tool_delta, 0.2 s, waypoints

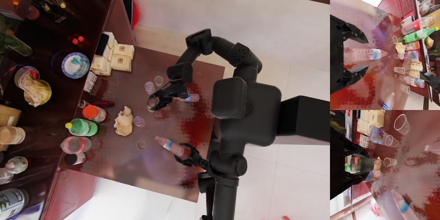R -85 1129 230, -63 76 -18, 20 -6 -98, 52. L 89 1260 -52, -67 65 37, 56 10 83, 84. Camera 1349, 0 99 17, 100 0 0

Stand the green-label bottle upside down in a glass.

R492494506500497493459 L494498502500498494501
